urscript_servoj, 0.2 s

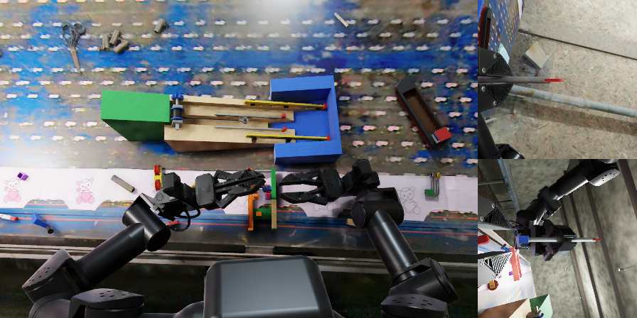R joints -9 -26 30 -66 -48 -22 91, 307 -61 140, -11 96 26, 97 16 -18, 28. L joints -8 52 -52 -106 54 -30 -40, 315 4 244, 20 -95 24, -97 -16 19, 8. Camera 153 -7 1102, 24 7 -97, 1 -100 -7
servoj([-0.1623, -0.4610, 0.5278, -1.1566, -0.8338, -0.3837, 1.5956]) # right
rq_move(185) # right
servoj([-0.1343, 0.9065, -0.9094, -1.8429, 0.9385, -0.5189, -0.6956]) # left
rq_move(236) # left

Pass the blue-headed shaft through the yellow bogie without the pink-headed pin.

servoj([-0.1477, -0.4398, 0.5499, -1.2005, -0.8176, -0.3755, 1.5426]) # right
rq_move(187) # right
servoj([-0.1358, 0.9057, -0.9071, -1.8439, 0.9409, -0.5195, -0.6934]) # left
rq_move(255) # left
